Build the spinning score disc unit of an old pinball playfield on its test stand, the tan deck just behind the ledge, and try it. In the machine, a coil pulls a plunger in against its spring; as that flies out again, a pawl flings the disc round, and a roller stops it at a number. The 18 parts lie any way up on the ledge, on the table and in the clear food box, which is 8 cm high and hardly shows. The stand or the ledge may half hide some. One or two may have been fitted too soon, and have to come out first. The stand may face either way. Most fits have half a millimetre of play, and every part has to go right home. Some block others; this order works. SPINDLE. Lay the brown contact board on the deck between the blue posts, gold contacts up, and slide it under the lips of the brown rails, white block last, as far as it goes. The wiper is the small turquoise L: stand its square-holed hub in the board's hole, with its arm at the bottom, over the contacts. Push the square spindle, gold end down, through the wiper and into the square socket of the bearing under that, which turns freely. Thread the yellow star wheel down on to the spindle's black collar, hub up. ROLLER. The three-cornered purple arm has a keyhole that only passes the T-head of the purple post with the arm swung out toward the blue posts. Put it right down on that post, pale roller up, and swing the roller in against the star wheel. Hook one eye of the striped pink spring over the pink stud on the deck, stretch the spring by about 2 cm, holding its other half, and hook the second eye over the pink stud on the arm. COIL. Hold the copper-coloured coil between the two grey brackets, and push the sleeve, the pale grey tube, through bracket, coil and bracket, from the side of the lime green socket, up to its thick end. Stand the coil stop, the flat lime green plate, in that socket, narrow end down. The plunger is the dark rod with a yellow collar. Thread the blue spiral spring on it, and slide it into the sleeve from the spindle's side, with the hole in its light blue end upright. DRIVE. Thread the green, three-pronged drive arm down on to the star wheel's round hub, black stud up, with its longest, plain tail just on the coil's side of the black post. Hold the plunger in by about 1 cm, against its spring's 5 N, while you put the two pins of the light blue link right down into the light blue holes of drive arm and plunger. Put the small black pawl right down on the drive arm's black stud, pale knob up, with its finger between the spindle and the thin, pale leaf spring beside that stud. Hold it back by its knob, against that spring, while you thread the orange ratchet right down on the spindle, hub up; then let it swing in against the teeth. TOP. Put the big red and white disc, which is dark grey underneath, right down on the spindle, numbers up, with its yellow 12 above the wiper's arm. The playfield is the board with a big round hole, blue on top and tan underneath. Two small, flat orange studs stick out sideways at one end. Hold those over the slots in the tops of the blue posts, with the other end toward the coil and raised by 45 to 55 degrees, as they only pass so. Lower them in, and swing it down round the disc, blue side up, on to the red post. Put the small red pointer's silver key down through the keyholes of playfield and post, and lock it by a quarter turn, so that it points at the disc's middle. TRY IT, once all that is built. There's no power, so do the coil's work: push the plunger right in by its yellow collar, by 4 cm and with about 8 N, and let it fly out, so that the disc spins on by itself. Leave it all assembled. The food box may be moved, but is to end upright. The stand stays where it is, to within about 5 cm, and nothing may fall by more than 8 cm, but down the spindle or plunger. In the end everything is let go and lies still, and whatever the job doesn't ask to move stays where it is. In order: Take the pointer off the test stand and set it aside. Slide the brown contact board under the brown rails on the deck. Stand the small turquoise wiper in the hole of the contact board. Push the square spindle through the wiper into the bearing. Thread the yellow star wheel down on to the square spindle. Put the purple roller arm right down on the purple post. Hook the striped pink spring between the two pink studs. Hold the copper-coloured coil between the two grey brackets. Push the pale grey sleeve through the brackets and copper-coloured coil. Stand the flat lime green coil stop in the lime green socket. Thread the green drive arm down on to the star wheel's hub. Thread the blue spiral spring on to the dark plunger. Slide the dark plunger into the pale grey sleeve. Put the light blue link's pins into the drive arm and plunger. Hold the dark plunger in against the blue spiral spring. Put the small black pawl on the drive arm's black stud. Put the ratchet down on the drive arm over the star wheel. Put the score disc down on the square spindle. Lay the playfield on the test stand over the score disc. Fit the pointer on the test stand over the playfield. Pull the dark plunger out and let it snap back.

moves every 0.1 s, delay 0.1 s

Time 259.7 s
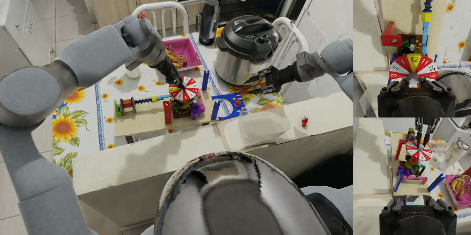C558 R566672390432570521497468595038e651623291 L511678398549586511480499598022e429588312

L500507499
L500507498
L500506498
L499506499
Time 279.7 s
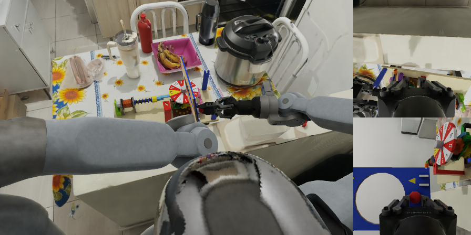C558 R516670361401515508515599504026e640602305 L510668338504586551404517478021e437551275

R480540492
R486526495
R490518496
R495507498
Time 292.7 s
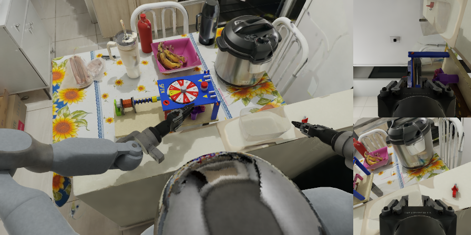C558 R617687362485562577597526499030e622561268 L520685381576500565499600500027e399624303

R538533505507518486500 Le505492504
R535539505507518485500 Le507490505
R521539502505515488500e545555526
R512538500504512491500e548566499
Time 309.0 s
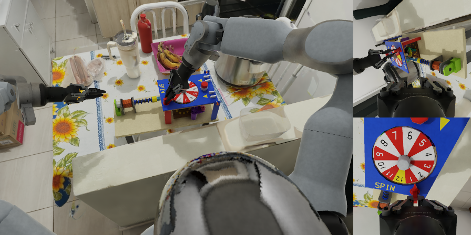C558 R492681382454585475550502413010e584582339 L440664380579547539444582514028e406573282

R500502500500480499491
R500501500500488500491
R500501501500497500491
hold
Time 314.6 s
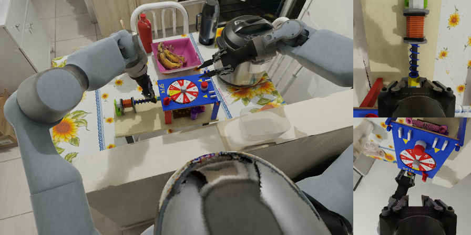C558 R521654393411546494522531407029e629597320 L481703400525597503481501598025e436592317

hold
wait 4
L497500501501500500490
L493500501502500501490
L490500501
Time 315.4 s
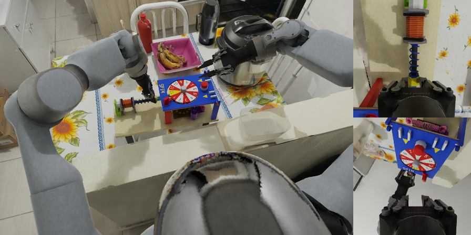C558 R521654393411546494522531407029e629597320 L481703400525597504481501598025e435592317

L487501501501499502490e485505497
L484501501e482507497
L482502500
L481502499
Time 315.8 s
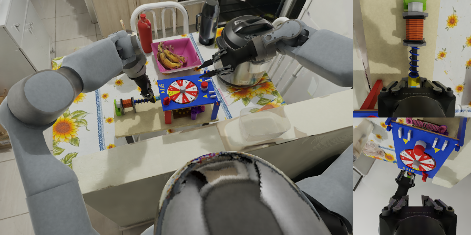C558 R521654393411546494522531407029e629597320 L479703400525597505482500598025e431593316

L480502499
L479503500
L479503500e486505497
L476503500500498503490e484506496
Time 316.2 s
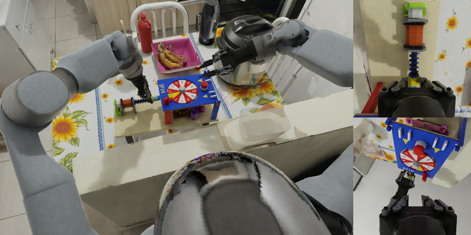C558 R521654393411546494522531407029e629597320 L477703399525597505482500598025e429594315

L478503500500498502490
L480503500
L479503500
L477503500500498503490
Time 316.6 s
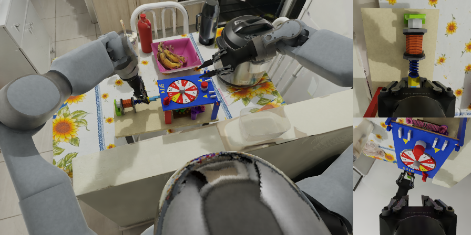C558 R521654393411546494522531407029e629597320 L473703398525597505482500598025e425595314

L476504501500498504490
L476504501500498504490e489504497
L476504502501498504490e488505496
L478504502501497503490
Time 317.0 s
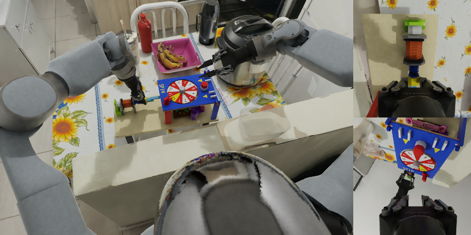C558 R521654393411546494522531407029e629597320 L470703398525597505482500598025e423596313

L478504502500497503490
L478504502500497504490
L478504502500497504490
L478505502500497504490
L478505502500497504490
L478504502500497504490
L478504502500497504490
L478505502500497504524
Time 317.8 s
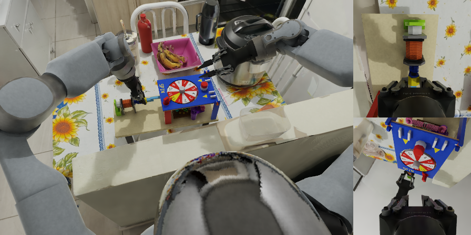C558 R521654393411546494522531407029e629597320 L470703398525597505482499598025e422596313

L478505502500497504524
L481504502500498503521
L496501500500500501507
hold
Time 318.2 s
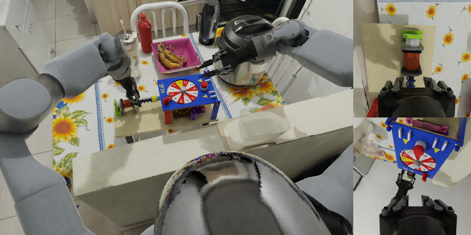C558 R521654393411546494522531407029e629597320 L465704399521598506480499598047e421596313

hold
hold
hold
L504494499500501499500
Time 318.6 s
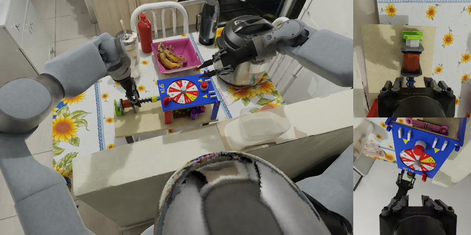C558 R521654393411546494522531407029e629597320 L464704398521598506480499598047e421596313

L508487498
L510482498500502498500
L510481498
L502472498
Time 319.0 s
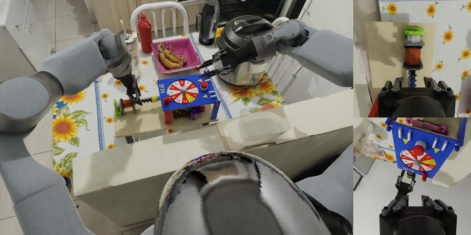C558 R521654393411546494522531407029e629597320 L467699398522597505482499598047e422593311

L496463499
L491458501
L489460501
L492476502
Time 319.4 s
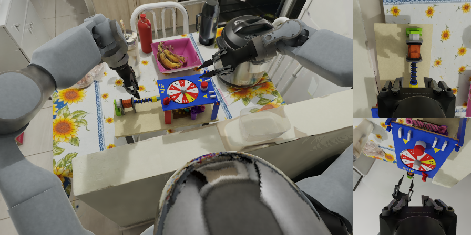C558 R521654393411546494522531407029e629597320 L465684396523597504482500598047e422588308

L496491502
hold
hold
hold
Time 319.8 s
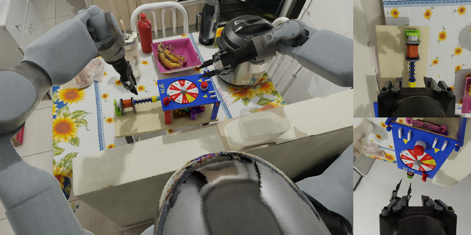C558 R521654393411546494522531407029e629597320 L464681397523597505482499598047e422586307

hold
hold
hold
hold
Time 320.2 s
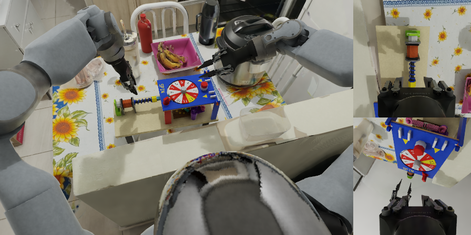C558 R521654393411546494522531407029e629597320 L464681397523597505482499598047e421586307

hold
hold
hold
hold
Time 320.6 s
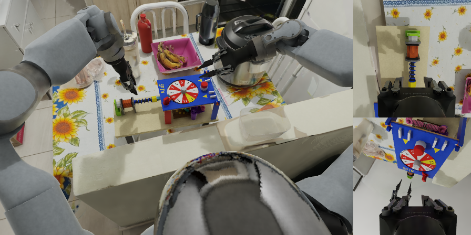C558 R521654393411546494522531407029e629597320 L464681397523597505482499598047e421586307

hold
hold
hold
hold
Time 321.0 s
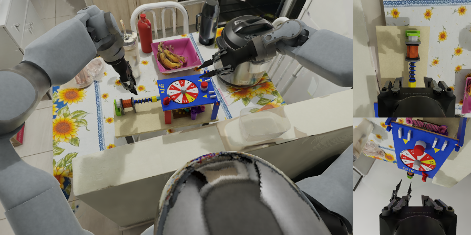C558 R521654393411546494522531407029e629597320 L464681397523597505482499598047e421586307

done
